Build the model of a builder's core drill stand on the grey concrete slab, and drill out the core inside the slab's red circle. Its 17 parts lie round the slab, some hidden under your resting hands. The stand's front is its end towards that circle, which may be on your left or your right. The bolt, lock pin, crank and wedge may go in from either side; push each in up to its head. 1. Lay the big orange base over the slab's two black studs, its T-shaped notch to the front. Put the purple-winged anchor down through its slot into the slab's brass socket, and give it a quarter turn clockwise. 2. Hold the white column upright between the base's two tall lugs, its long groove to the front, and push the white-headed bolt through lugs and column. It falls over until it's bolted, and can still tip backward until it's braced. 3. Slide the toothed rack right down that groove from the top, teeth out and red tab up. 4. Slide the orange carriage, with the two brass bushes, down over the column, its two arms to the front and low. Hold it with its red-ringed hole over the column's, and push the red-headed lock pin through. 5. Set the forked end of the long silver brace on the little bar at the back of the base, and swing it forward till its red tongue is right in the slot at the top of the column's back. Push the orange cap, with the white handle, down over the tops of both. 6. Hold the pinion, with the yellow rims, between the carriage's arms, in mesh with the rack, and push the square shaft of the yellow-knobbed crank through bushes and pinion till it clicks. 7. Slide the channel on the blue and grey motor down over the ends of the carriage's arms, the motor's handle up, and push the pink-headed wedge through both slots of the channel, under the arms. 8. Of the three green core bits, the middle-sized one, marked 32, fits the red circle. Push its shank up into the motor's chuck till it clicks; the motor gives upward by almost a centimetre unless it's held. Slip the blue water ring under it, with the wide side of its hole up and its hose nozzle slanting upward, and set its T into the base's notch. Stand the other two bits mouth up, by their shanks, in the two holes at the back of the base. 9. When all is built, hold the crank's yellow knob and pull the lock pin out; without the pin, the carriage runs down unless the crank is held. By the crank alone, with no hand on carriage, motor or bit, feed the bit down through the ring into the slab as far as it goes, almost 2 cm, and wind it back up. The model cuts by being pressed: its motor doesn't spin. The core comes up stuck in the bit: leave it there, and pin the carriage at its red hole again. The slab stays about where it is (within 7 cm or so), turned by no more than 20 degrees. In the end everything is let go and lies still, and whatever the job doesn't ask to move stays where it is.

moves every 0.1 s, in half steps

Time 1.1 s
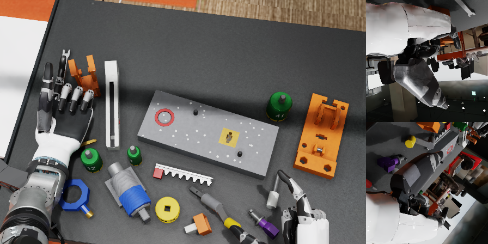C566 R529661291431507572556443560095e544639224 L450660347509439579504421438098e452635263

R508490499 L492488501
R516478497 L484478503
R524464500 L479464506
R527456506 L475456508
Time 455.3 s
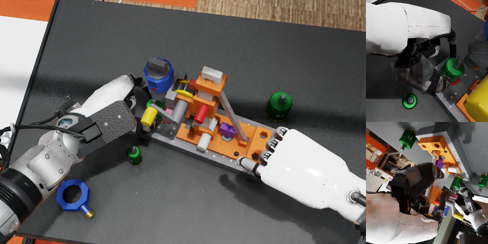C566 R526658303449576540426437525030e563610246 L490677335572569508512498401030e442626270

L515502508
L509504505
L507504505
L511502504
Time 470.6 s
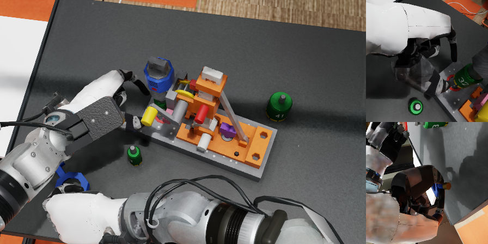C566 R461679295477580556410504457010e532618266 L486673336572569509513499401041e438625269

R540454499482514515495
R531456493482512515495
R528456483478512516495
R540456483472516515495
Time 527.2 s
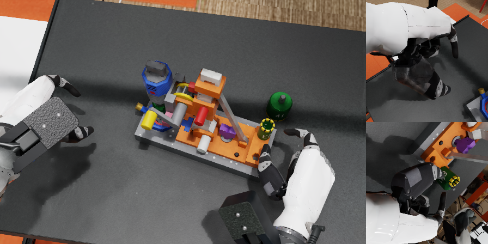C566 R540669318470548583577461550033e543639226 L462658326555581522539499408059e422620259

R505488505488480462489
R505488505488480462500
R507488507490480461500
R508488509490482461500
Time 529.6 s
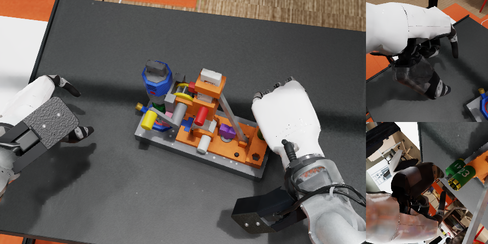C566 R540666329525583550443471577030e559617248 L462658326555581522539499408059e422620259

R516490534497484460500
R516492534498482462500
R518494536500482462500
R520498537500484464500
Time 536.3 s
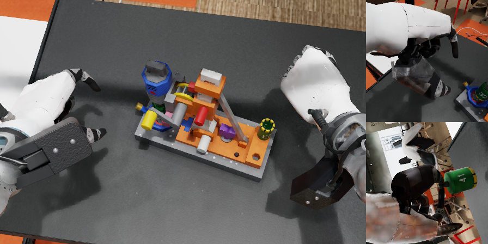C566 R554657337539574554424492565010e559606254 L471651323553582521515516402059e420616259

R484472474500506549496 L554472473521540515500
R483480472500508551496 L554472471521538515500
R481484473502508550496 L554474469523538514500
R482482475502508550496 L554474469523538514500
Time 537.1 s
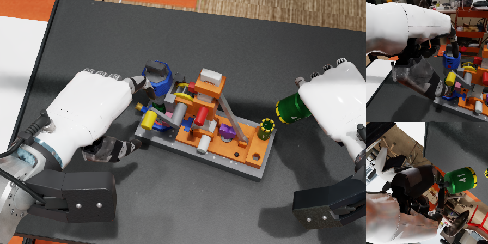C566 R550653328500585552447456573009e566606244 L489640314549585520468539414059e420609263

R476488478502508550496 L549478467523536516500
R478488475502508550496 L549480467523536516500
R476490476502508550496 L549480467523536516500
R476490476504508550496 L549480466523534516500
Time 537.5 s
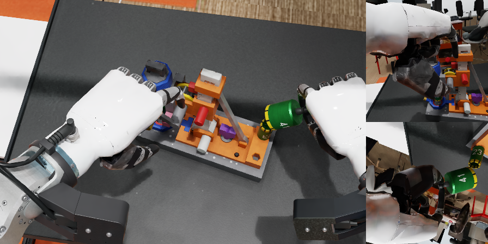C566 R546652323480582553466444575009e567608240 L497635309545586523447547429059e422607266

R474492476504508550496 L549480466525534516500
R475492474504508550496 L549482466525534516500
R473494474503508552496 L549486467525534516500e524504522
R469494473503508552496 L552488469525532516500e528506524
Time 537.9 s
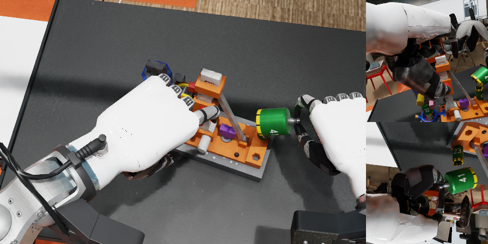C566 R543653319461574555487436576009e567611236 L506631303543586527430550450059e425605270

R469494473503508552496 L551498475527530514500
R471494472504508550496 L548508482527526514500
R471494472504508550496 L533528492516516512500
R473494472502510550496 L521536503509506507500
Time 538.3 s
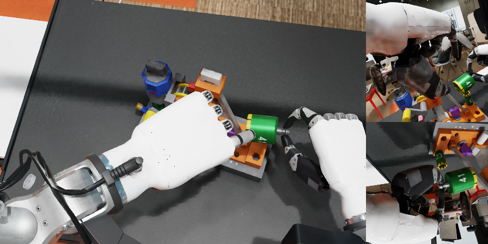C566 R539653315446560559510435576009e566615233 L514633300541585532420551467059e430607274

R473494472502510550496 L507528507
R473496470502510550496 L503514506
R473496470502508550496 L503502504
R472496468502510550496
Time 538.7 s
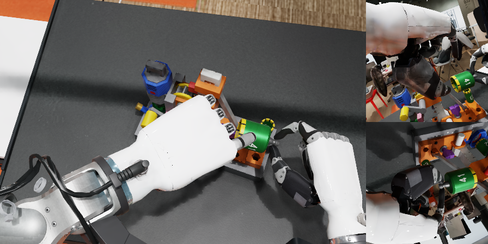C566 R534653311436544563532441574009e564620229 L514635300541585533420550468059e431608274

R472496468502510550496
R474498466502510550496
R472496466502510550496
R474498466502510550496e481526485
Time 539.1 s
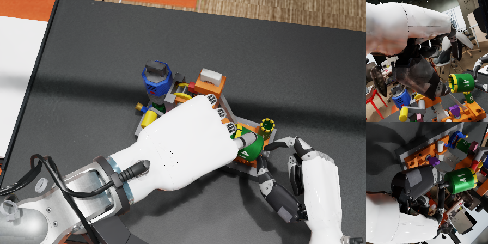C566 R530652307431524569553451570009e561625226 L514635300541585533420551468059e431608274

R484500474500508535496e488516490
R479504471499504531496
R479506471497504531496
R475504470499504533496
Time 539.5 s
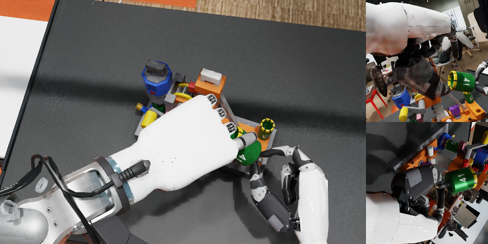C566 R528652304432511572564460566009e559628225 L514635300541585533420551468059e431608274

R484504476498502523496
R484506476497502521496
R484506474498502523496
R479506471498504527496
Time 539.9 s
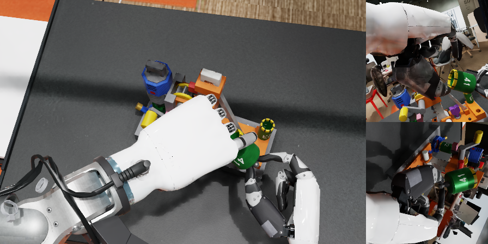C566 R527652303433504574570467564009e557630224 L514635300541585533420551468059e431609274

R479506471498502527496
R482506477497502521496
R487506480496500513496
R489506484497498509496 Le497510496
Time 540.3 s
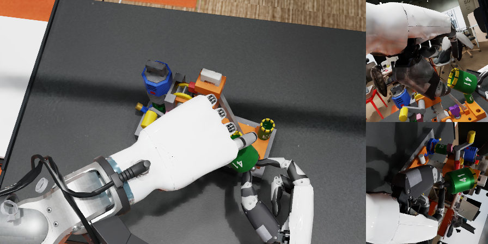C566 R526651301435498576574473562009e555632223 L514636300541585533420550468059e431609274

R487508482497496507496 Le497510496
R489508484497496507496 L500496502
R487508484497496505496 L500494502
R488504488
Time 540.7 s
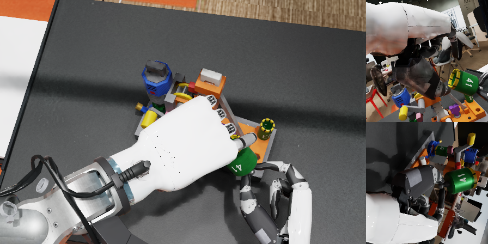C566 R525652300435498576574475563009e555632222 L514636300541585533420550468059e431610274

R492502491
R495502495
R498500498
hold
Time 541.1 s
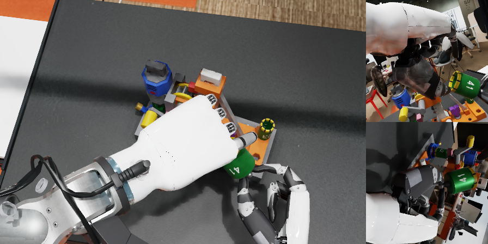C566 R524652300434497575574476563009e555632222 L514635301541585533420551468059e431610274

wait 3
L505514503502502500500
L509524507502504500500
L508524509
L507526505
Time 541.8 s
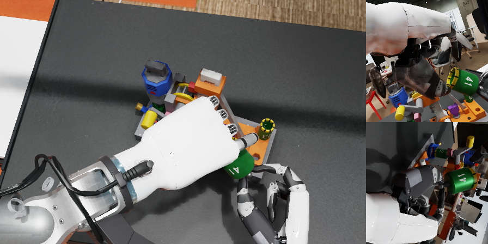C566 R524652300434497575573476563009e555632222 L515638302541585533420551469059e432611274

L507522505
L507520503
L505518503
L506518501
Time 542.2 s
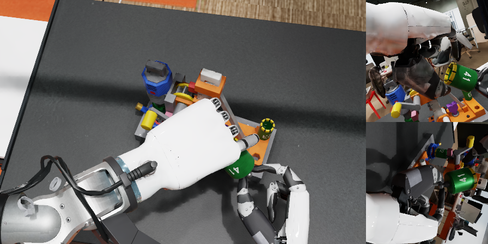C566 R524652300434497575573476563009e555632222 L516641302541585533420551469059e433613274

L506518501
L504514501
L504512501
L504510499
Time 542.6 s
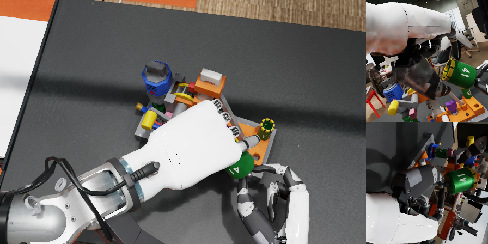C566 R524652300434497575573476563009e555632222 L517643303541585533420551469059e433613274

L504508499
L502506498
L504504497500502498483
L504502497500502498483
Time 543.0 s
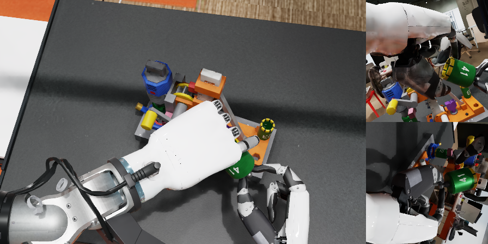C566 R524652299434497575573476563009e555632222 L517644303542585533420552470051e433614274

L504502497500500500460
L502502498500500500460
L502502498500500500468
L502502498500500500468
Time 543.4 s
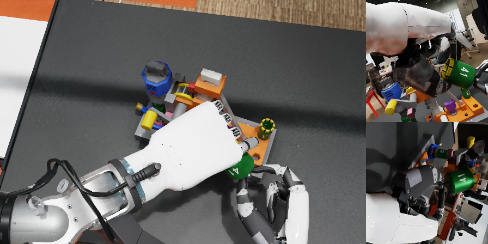C566 R524652299434498575573476564009e555632222 L517644303542584534420552470039e434614274

L500502498500500500468
hold
hold
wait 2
R502500500500500502514
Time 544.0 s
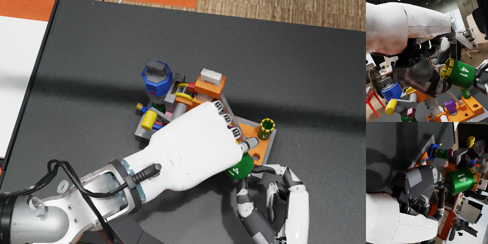C566 R524652299434498575573476564009e555632222 L517644303542584534420552470039e434614274

R502500500500500502511
R500500500500500500506
hold
hold
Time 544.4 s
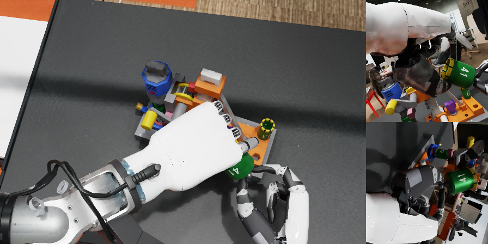C566 R524652299434497575573476564010e555632222 L517644303542584534420552470039e434614274

hold
R504500497500500500516
R505500495500500500516
R512494486500500500510
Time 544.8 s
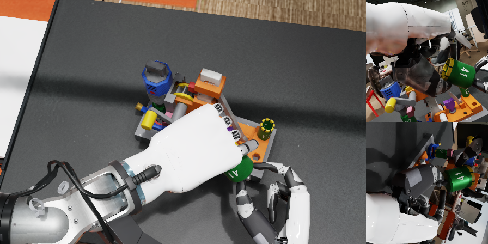C566 R525652299434497575573476564020e555632222 L517645302542585533420551470039e434614273

R515492481500500500505 L501496504
R517488481 L501496504
R510492488 L501496506
R506494489 L501496504
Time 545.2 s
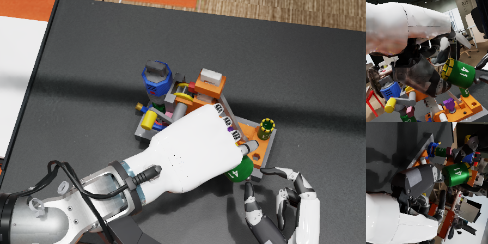C566 R527650296434497575573475563021e557629220 L517645302542585533420551470039e434614273

R506496489 L501496504
R510494488 L500496502
R510494488
R510494486
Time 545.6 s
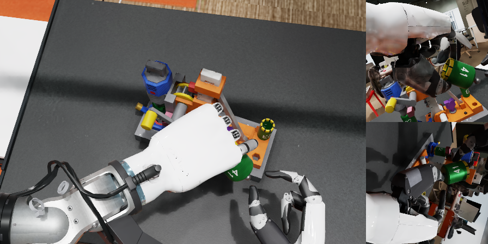C566 R528649295434497575573475563021e558628218 L517645303542585533420551469039e434614273

R507498491
R503500495
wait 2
R502502498
R502504498
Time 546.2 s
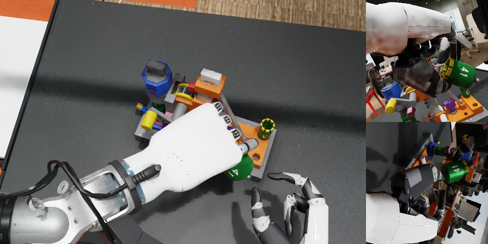C566 R529648294434496575573475563021e559627218 L517644303542584534420552470039e434614274

R502504498
hold
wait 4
R520500497 L510504511510506509490
R542502495502500500500 L519506519521512517490
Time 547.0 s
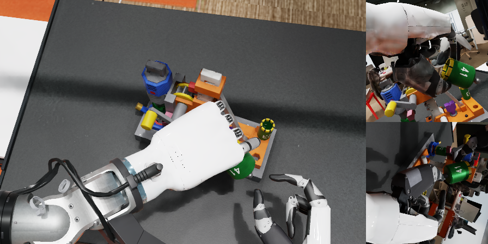C566 R531649293434497575573476564021e559627218 L518643304541584535419552473039e435614274

R565510487 L522520525529514526490
R576516481 L522534521528516532490
R557512487 L512530514518510523490
R531504493 L511530514518510523490
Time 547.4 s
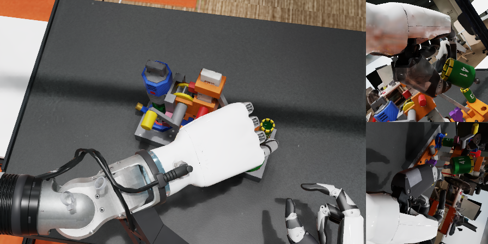C566 R541651291434497575573475563022e559627218 L522646306533583544410543487039e441612278

R506500499 L513532518522510525490
L520534521527514530490
L522536521530514532490
L518538525530512534490
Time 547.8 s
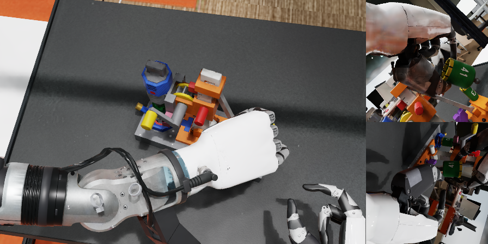C566 R541651291434496575573475563022e559627218 L527651309526580554404530501039e447610280

L518538525530512534490
L516538526528512534490
L515538528528512534490
L506528523520506525490
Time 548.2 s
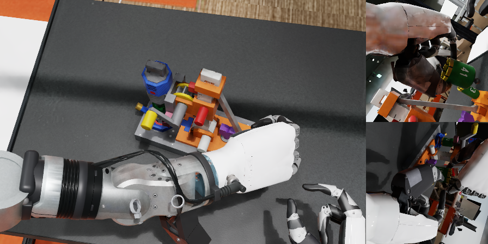C566 R541651291434496575573475563022e559627218 L531656311518575564402511514039e456609282

L502526522517504519490
L499526520515502516490
L503526520515502516490
L502520514512502512490
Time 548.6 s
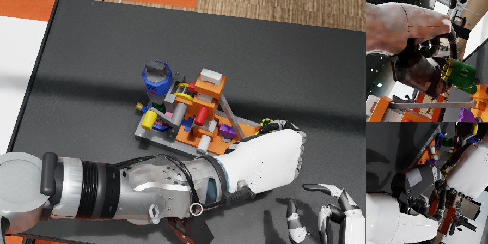C566 R541651291434496575573475563022e559627218 L533661312513572568401502517039e460610281

L496516515507500507490
L496516513505500503490
L497518509
L495522507
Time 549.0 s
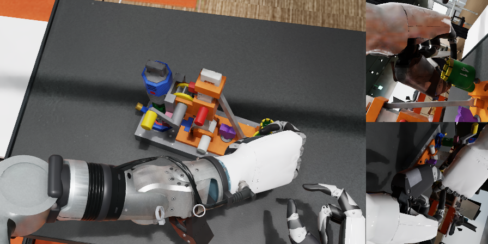C566 R541651291434496575573475563022e559627218 L533663313513571569402501518039e461611281

L495518507
L495510509
L497504507
L497504507
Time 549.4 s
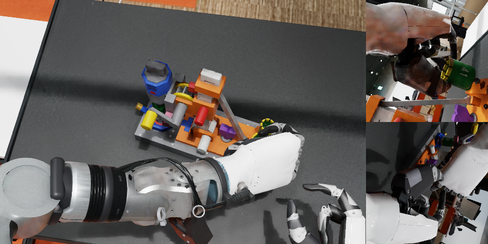C566 R541651291434496575573475563022e559627218 L533664314513571569402500518039e462612280

L495504507
L495504507
L497502505
L496502503
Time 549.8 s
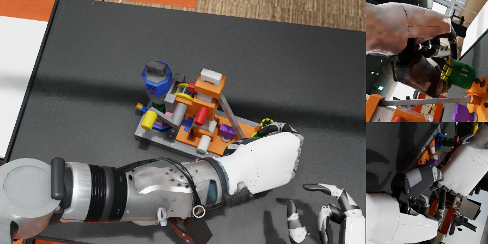C566 R541651291434496575573475563022e559627218 L532665314512570570402500518039e462612280

hold
hold
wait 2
L502506500
L502512498
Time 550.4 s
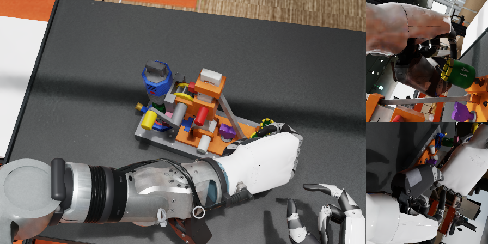C566 R541651291434496575573475563022e559627218 L532665314512570570402500517039e462612280

L500514500
L502512500
L502512500
L502514502
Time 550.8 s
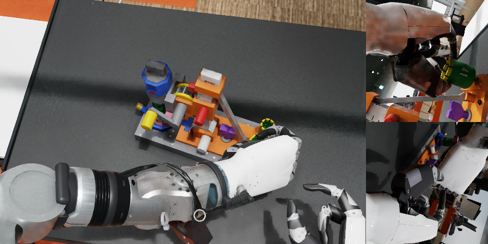C566 R541651291434496575573475563022e559627218 L532668314512570570401500517039e463614279

L502518498
L500520500
L502516498
L502510500
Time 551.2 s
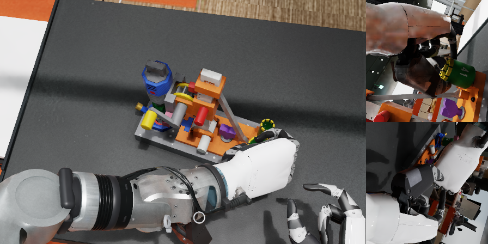C566 R541651291434496575573475563022e559627218 L532670314512570570401500517039e463616279

L502506500
hold
hold
hold
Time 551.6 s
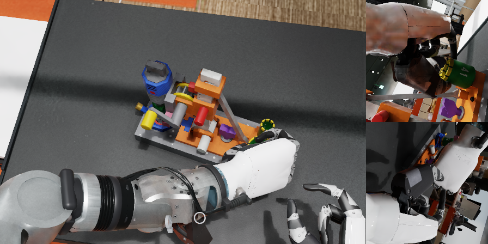C566 R541651291434496575573475563022e559627218 L532671314512570571401500517039e464616278

hold
L500502498498500500514
L500502498498500500510
L500500498498500500509
hold
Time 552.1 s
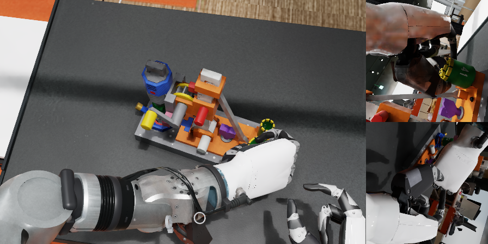C566 R541651291434496575573475563022e559627218 L533671314512570570401500517040e464616278

hold
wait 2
L502498498500502500516
L502498498500502500516
L499488494500500500510
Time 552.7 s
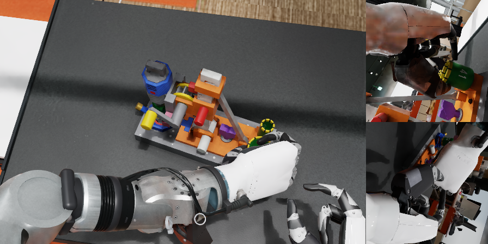C566 R541651291434496575573475563022e559627218 L533671313513570570402499518050e463616279

L495476495
L494470491
L494466489
L494468489
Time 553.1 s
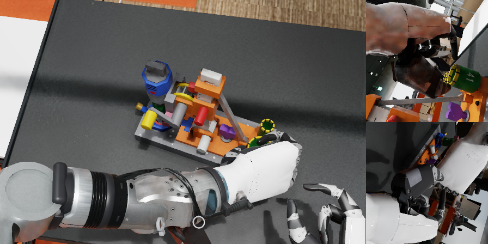C566 R541651291434496575573475563022e559627218 L532666311512570570402499518051e461613280

L496466488
L499476494
L500486498
L498496502
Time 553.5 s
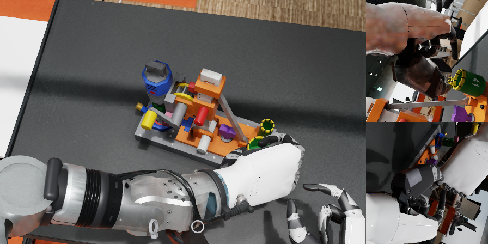C566 R541651291434496575573475563022e559627218 L532663309512571570402499519051e460611281

L497496507
L497496507
L497496507
L499496506
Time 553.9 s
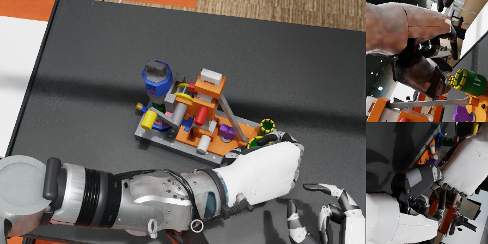C566 R541651291434496575573475563022e559627218 L532663310512570570402499518051e460611281

hold
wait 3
Le513476506
Le530452509
L494508499e546438507
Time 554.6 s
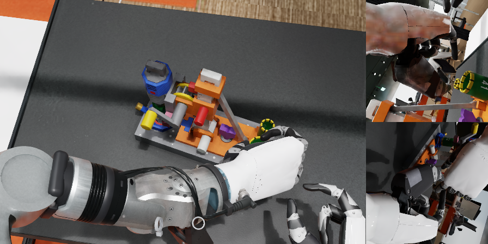C566 R541651291434496575573475563022e559627218 L533661310514569571402500519051e463607282

L487518496e541454501
L486514502
L490500512
L496490515506500499500
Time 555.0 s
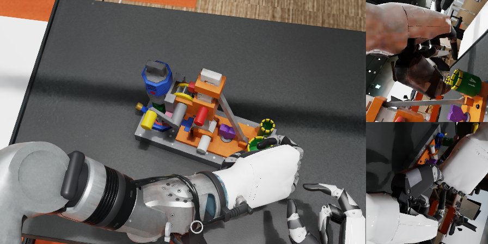C566 R541651291434496575573475563022e559627218 L532664309512572568402500518051e466603282

L500490510
L501494506
L501498504
hold
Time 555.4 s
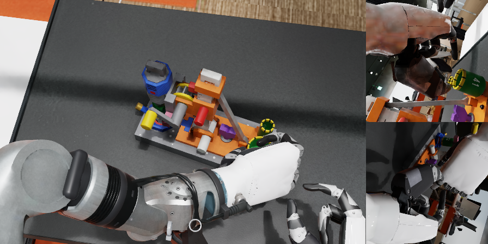C566 R541651291434496575573475563022e559627218 L531663309513571569402500518051e467601282

hold
L494484491
L487472482
L481462471497498496500
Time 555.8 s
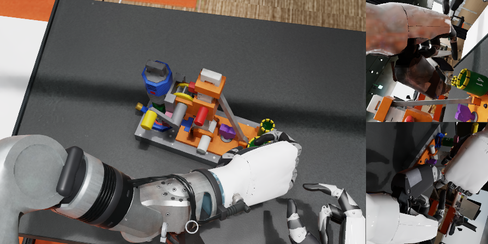C566 R541651291434496575573475563022e559627218 L530660308512571569401500517051e465599283

L480460467495498495500
L476456465486494486500
L476450465480490479500
L475456470473486472500
